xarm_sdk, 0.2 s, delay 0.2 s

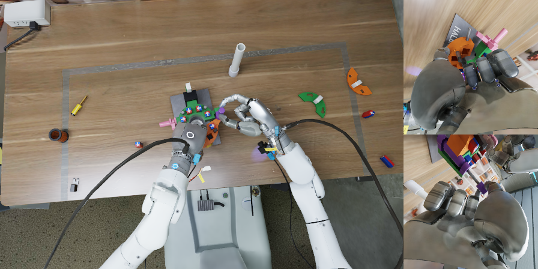R 520 -47 177, 18 96 -23, -98 18 -3, 15, tips -51 -149 233, -51 -170 232, -27 -142 136, -6 -143 132, 16 -145 128. L 449 27 86, 2 0 -100, 100 -8 2, 32, tips -49 148 227, -49 191 228, -21 153 128, -1 156 123, 20 157 118. Camera 347 29 888, 16 -2 -99, -11 -99 0
right.set_servo_cartesian([520.1, -47.3, 177.2, -171.4, 76.6, -92.1])
right.set_gripper_position(131)
right.move_thumb(-51.3, -148.9, 232.7)
right.move_index(-51.1, -170.2, 231.9)
right.move_middle(-26.6, -141.8, 136.5)
right.move_ring(-5.6, -143.4, 132.0)
right.move_little(15.9, -145.1, 128.3)
left.set_servo_cartesian([448.9, 27.1, 86.5, 178.8, -0.2, 85.4])
left.set_gripper_position(289)
left.move_thumb(-49.2, 148.4, 226.6)
left.move_index(-48.7, 191.1, 227.7)
left.move_middle(-21.5, 153.3, 127.7)
left.move_ring(-0.5, 155.8, 123.0)
left.move_little(20.3, 157.1, 118.2)

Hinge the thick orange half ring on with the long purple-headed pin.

right.set_servo_cartesian([520.2, -47.2, 175.9, -171.6, 76.6, -92.2])
right.set_gripper_position(5)
right.move_thumb(-51.3, -148.8, 232.7)
right.move_index(-51.2, -170.3, 232.0)
left.set_servo_cartesian([448.7, 26.9, 86.4, 178.9, -0.1, 85.4])
left.set_gripper_position(171)
left.move_thumb(-49.2, 148.0, 226.6)
left.move_index(-48.5, 190.5, 227.6)
